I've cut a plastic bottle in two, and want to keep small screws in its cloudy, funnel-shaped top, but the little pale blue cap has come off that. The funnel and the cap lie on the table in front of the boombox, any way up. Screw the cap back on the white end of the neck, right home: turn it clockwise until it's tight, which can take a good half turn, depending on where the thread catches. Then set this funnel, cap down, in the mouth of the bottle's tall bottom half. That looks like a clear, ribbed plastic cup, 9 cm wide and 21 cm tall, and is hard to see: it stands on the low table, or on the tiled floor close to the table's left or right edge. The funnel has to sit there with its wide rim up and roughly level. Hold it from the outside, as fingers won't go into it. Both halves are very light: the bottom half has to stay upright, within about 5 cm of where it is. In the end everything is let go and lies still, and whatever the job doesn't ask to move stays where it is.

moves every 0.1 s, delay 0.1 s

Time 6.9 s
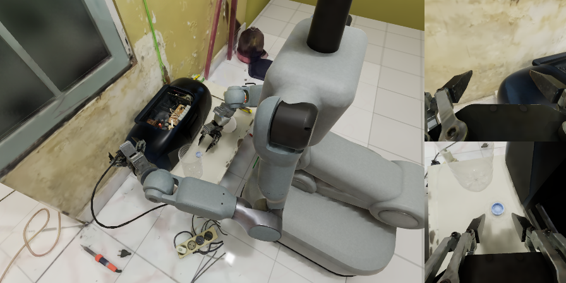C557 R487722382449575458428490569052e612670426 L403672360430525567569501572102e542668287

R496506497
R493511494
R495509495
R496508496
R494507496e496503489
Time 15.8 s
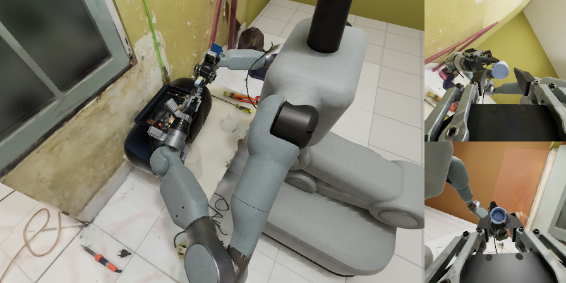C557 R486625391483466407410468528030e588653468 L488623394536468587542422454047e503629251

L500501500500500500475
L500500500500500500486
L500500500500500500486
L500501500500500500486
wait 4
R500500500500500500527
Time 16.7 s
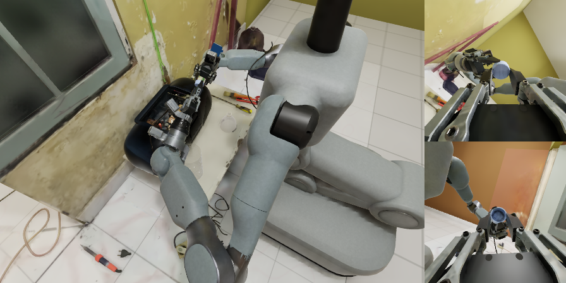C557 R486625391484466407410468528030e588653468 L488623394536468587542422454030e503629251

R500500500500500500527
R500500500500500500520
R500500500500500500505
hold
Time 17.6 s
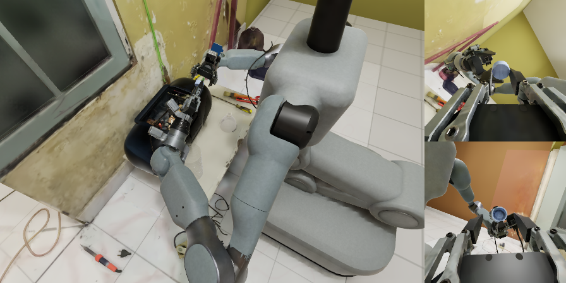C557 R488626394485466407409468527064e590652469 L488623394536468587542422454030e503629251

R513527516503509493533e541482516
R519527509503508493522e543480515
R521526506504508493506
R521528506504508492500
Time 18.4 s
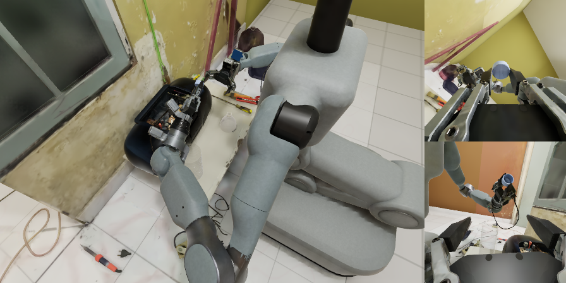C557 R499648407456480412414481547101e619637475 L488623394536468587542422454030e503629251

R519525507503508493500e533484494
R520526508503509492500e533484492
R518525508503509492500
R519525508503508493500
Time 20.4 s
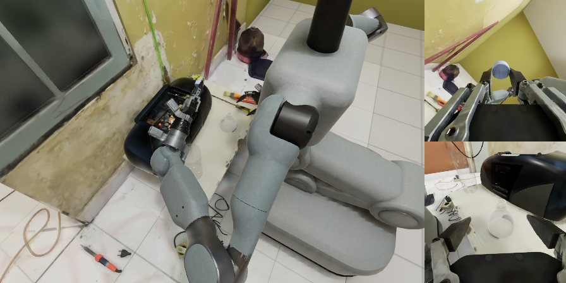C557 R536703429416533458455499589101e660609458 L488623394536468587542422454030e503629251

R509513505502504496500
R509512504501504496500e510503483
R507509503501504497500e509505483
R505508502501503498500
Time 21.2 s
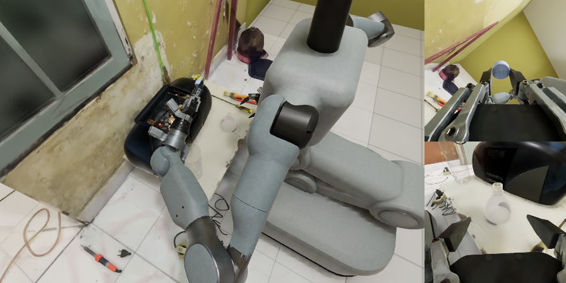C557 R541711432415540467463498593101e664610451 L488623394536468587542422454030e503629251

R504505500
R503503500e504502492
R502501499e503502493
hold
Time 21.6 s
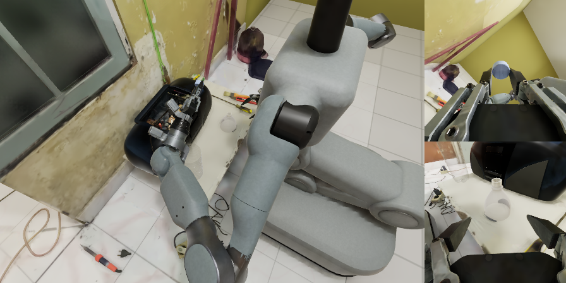C557 R542712433415541468465499594101e664611449 L488623394536468587542422454030e503629251

hold
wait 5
R490510496
R480521492
R481519493
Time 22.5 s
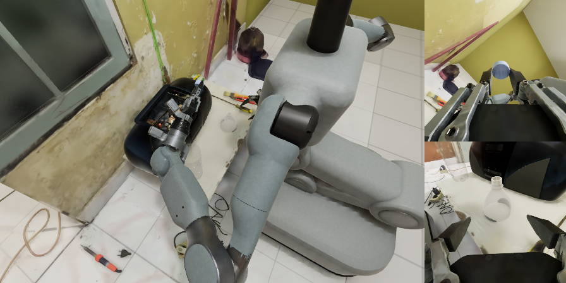C557 R540715432415542468465499594101e664614448 L488623394536468587542422454030e503629251

R481519493
R477523492
R482518494
R482515495
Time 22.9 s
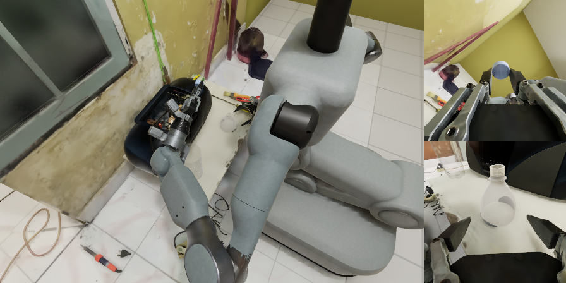C557 R531723428415541468465499594101e660627445 L488623394536468587542422454030e503629251

R481516494
R485510494
R488508496
R488509496
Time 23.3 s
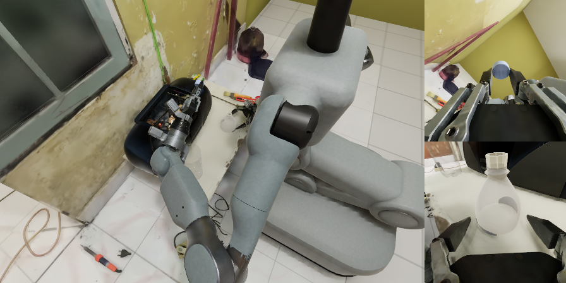C557 R525727426415541468465499594101e656634442 L488623394536468587542422454030e503629251

R488508495
R491506496
R493505497
R494505498
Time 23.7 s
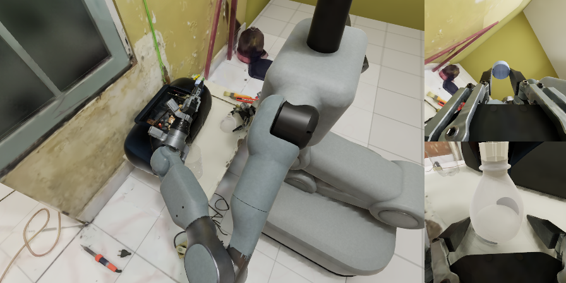C557 R520730424415541468465499594101e653639441 L488623394536468587542422454030e503629251

R494505498
R494505498
R494504497
R495504498
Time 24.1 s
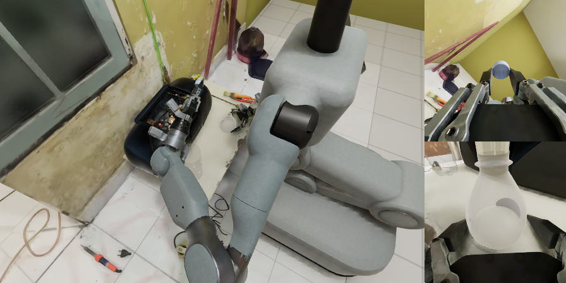C557 R518731424415541468465499594101e652641440 L488623394536468587542422454030e503629251

R498502499500500499460
R500502500501500499460
R500500500501500500461
R500500500500500500461
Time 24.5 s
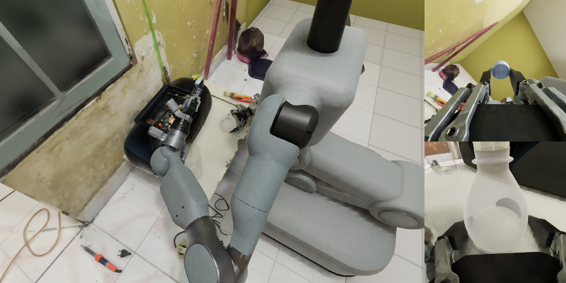C557 R517732423415542469465498594096e651642440 L488623394536468587542422454030e503629251

R500500499500500500462
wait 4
R501489500 L498502504498499501490
R502478499 L497505508496497502490
R499469502501500501490 L497504509495497502490
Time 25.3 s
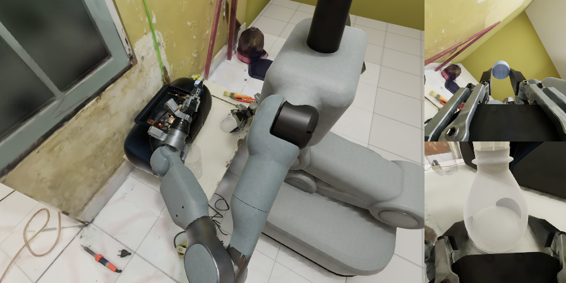C557 R518730423415543469465499594095e652640441 L487624395535470589543421457030e503629251

R497466503503499501490 L498504508495497502490
R492465507507498503490 L499503507496497502490
R488464510510497504490 L499502507497497501490
R488468511509497503490 L499502506497498501490
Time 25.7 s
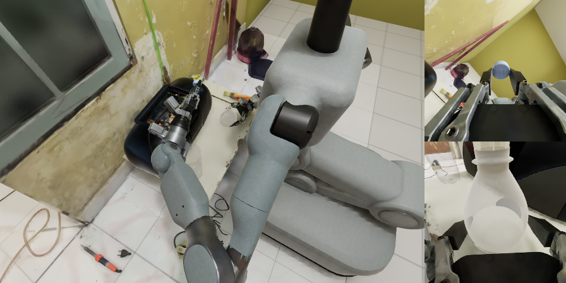C557 R516717425415543470463491593095e655634445 L485627399531478592547419464030e503628250

R487468512510497503490 L500502505498498501490e495493499
R487467513511497504490 L499502505498498501490e495493499
R486465513512497504490 L500504506497499501490
R490477508508498503490 L501501504
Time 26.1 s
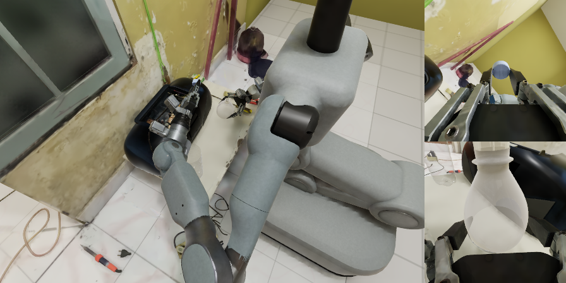C557 R511705431414544473460476588095e656629450 L484628401528482594549419469030e502626250

R490476508507498503490 L501501504498499501490
R488472512510498503490 L500502505497498501490
R485465514512497504490 L500501506497498501490
R490476508508498503490 L500500504
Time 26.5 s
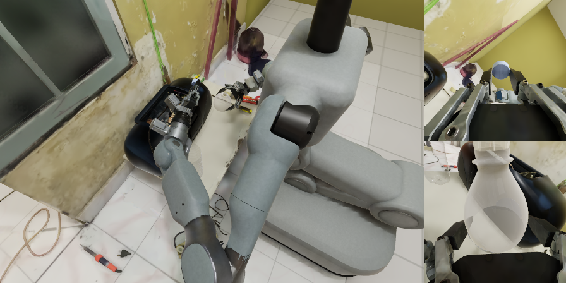C557 R507694435414544476458463583095e655625454 L484630403526486596551418474030e501626250

R490477509508498503490 L500500503499499501490
R489472511510497503490 L499502505497498501490
R486465514512496504490 L499502506497498501490
R490476509508498503490e497498505 L500500504
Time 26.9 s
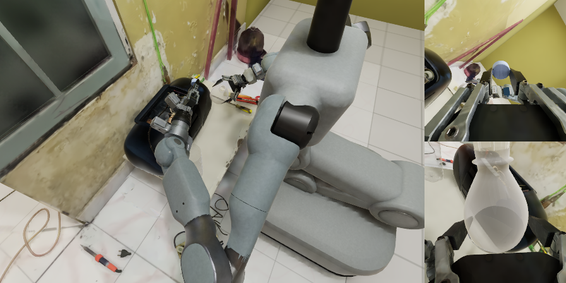C557 R502684440413544479457450575095e654622458 L483632405523490597553418479030e501626250

R490477509508498502490e497499504 L500500504499499501490
R488472511510497503490 L499502505497498501490
R484464514512497504490 L500502506497498501490
R490477509508498502490 L501500504
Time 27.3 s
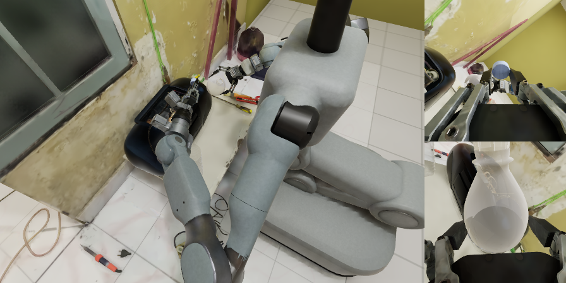C557 R498674445412544482456439566095e652620462 L482633407521494598554418483030e501626250

R489476508509498504490 L500501504498499501490
R487472512511499504490 L499503506497498502490
R486470512511499505490 L500501506498498502490
R486477509510503507490 L500502508497497501490
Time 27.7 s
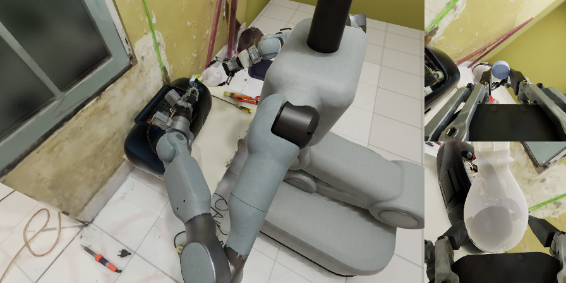C557 R493663449410542486458429556095e650619466 L481634409518498598556418488030e501627251

R485483509509507509490 L499504509496497501490
R485488503507509511490 L500503510496497502490
R485492503507511511490 L499504510495497502490
R486495501506511511490 L500503510496497502490
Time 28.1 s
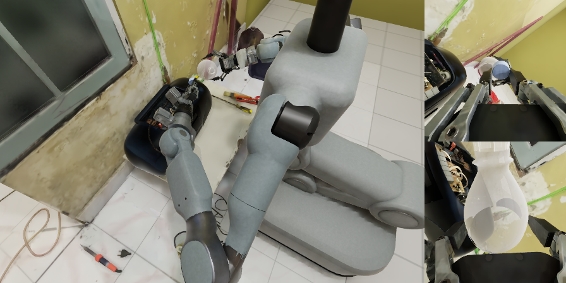C557 R487657454405530503475416548095e647625464 L479637412512505599558419497030e500628252

R486494501505511512490 L499503509496497502490
R486497503505511511490 L500504509496497501490
R485498504506511510490 L500503510496497502490
R485497504506511511490 L500504510496497502490
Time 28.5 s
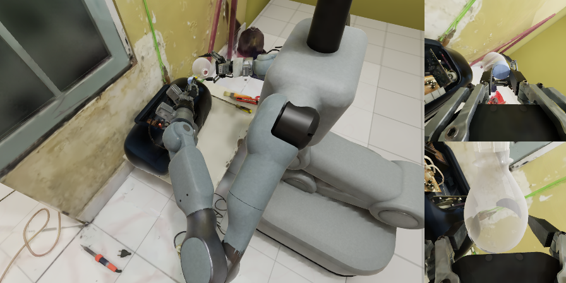C557 R481653455403512521498409542095e643639455 L477640416506512599560420506030e499631254

R486498504506511511490e482541461 L499503510496497502490
R492503503503507505490e490527469 L501501506
R493503504502506505490 L502500505498499501490
R491497505504507507490 L500503506497498501490
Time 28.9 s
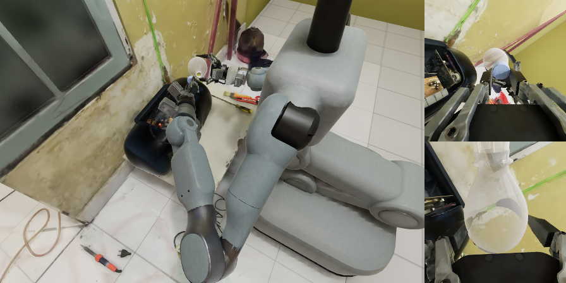C557 R477651457406497534515407534095e637653443 L476642419502517598561422513030e498634257

R490501503503507506490 L501501506498499501490
R494502502502504503490e491515475 L501500504
R495502502502504503490e493514472 L501500503499499501490
R496500505502506504490 L500502504498499501490
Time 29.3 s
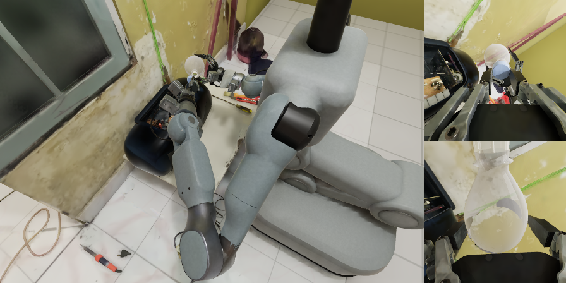C557 R474650457409488541524407527095e632659435 L476643421499520598562423516030e498636259

R494501505503506505490 L501501505498499501490
R493500503503505505490 L500501505498498501490
R494503502502504503490e489510477 L501500504
R497502501e495506482 L502498502e495497501
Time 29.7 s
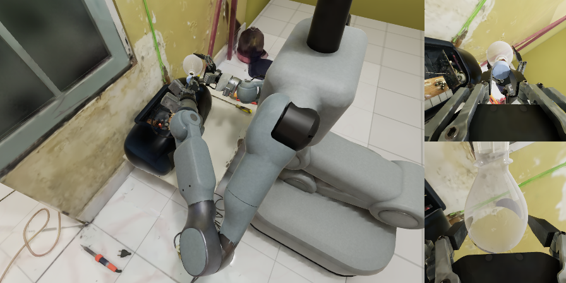C557 R472649459414480547533408521095e628664428 L475644422497524597562424520030e497637260

R500503503 Le496495499
R500502502
R500502502
R500502501
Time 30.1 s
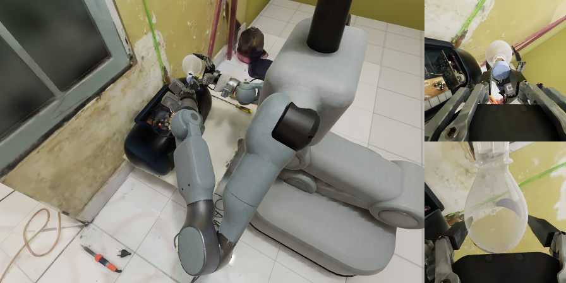C557 R472649459415479548534408521095e626665424 L475644423497524597562425521030e496637261

hold
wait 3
L500501503
L499502506
L498503507500501500490
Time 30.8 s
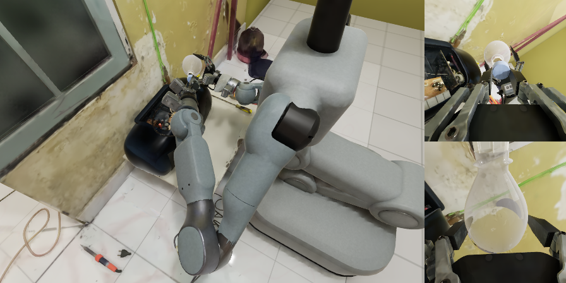C557 R472649459415479548534408521095e626665424 L476643424497523597563425520030e496637261

L497504506
L497503504
L498503505
L498504506
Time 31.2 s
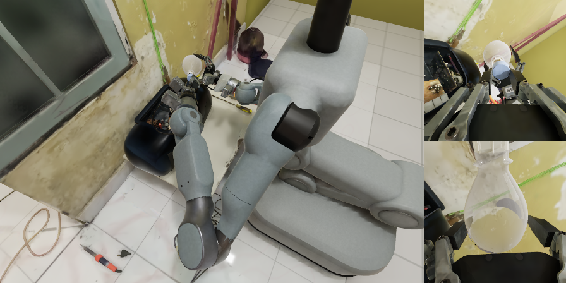C557 R472649459415479548534408521095e626665424 L476644426498523597563424519030e495639264

L498504507
L498504506
L498504507500501499490e493500506
L498504507e493500506
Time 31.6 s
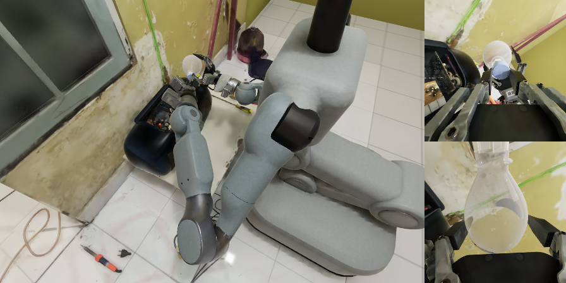C557 R472649459415479548534408521095e626665424 L476645429499523597563424518030e494641266

L497503506
L498503507
L498503507
L499502506
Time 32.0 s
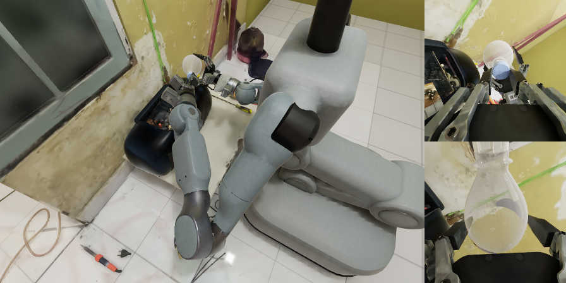C557 R472649459415479548534408520095e626665424 L475646431499523597562424518030e493642269

L500502506
L500502507
L500502507
R499500497 L500500500
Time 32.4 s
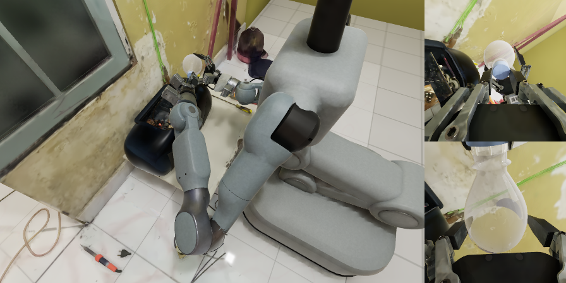C557 R472649460415479549534408520094e626665424 L475647433499523597562424519030e492644271

R498500495 L500500500
R498500496
R499500497
R499500497
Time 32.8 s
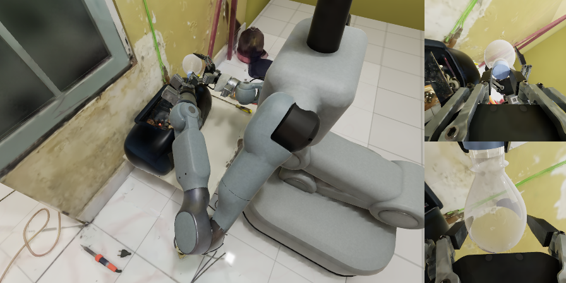C557 R472649460415479549534408520094e626665424 L475647433499523597562424519030e492643271

R499500497 L500500501500503515490
R499500497 L500500502500507529490
R499500497 L501499502500508532490
R499500497 L501499503500508533490
R499500497 L502499503501508533490
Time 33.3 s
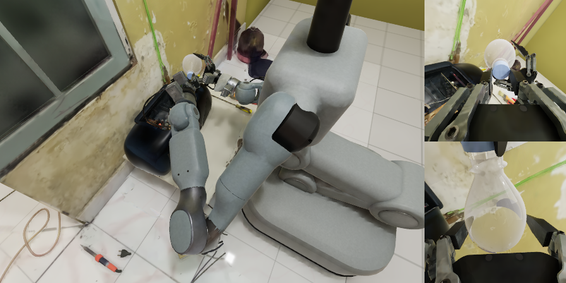C557 R472649460415479549534408520093e626665424 L474647434498523597589456512030e489640271

R498500496 L502498502501508533490
R498500495 L502498502500508533490
R499500497 L502498503500508533490
R499500498 L503498504501508533490e494495502
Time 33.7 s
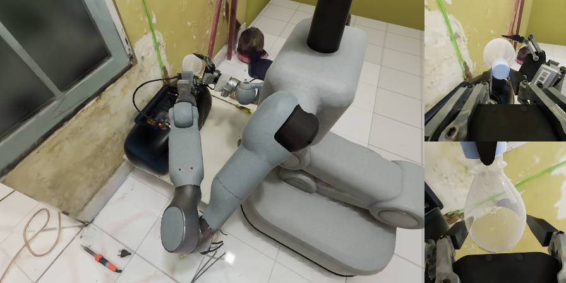C557 R472649460415479548534408520093e626665424 L474647434498523597600505501030e484635270

R499500498 L503498504501509533490e495496502
L503498504501509532490
R499500498 L503497503501508532490
R499500497 L503497502501508533490
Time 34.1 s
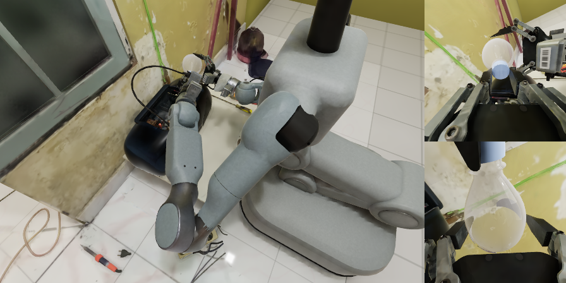C557 R472649460415479549534408520093e626665424 L474647435498522598584553490030e481632271

R499500497 L504497502500508533490
R499500497 L504497503500509533490
R499500497 L505497503501509533490
R499500497 L506498503501509533490e498499502
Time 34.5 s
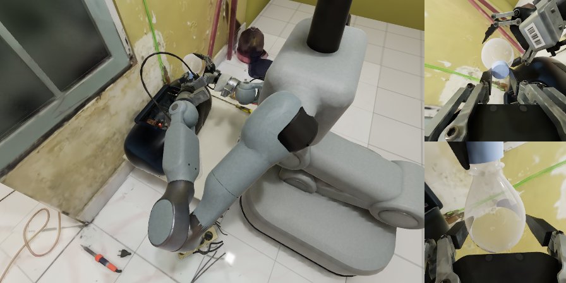C557 R472649460415479549534408520092e626665424 L473647435498521598545587482030e479628271

R499500497 L507498502500509532490e498500502
R499500497 L500500500500500500490
R499500497 L500500500500500500490
R499500497 L501499501500502509490
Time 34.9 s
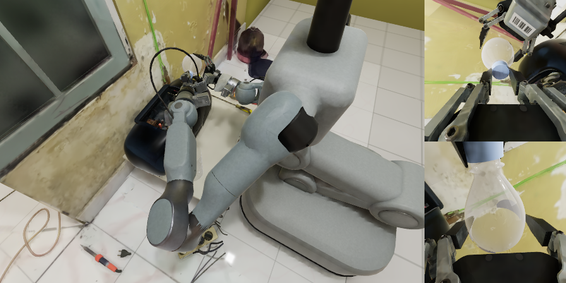C557 R472650460415480548534408520092e626665424 L473647435498521598520596480030e478628271

R499499498 L502499501500501503490
R499499498 L502499501
R499499498 L502499501
R499499498 L502499501500503510490
R499499498 L502499501500505520490
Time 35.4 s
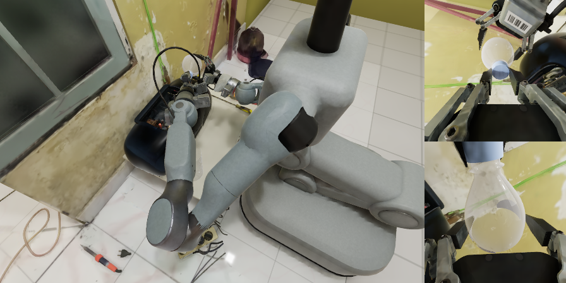C557 R472650460415480548534408520092e626665424 L473647435498521598512597479030e478627271

R499498498 L503499500500506522490
L505499500500507522490
L506499501500507522490
L506500502500506522490
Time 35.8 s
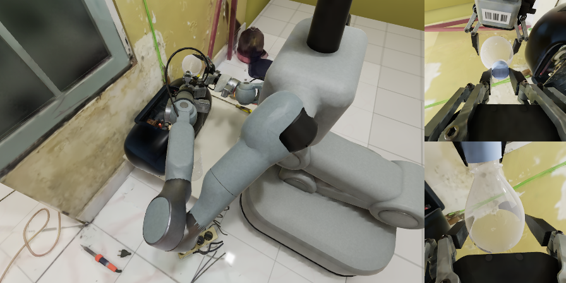C557 R472650459415480548534408521091e626665424 L472647435497521598478595479031e477625270

L506500501500504512490
L507501500500503502490
L507501501
L506500502
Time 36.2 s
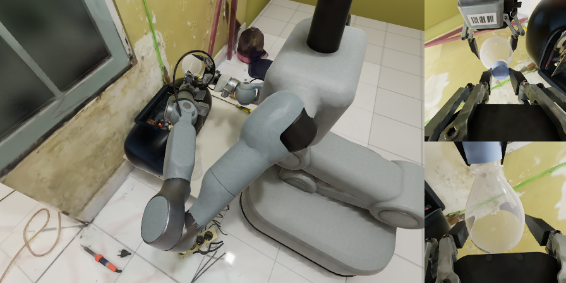C557 R472650459415480548534408521089e626665424 L472647435498521598463591480031e476624270

L500500500500500500490
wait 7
L501499498
L501499495
L501498494
R501501503 L501499494
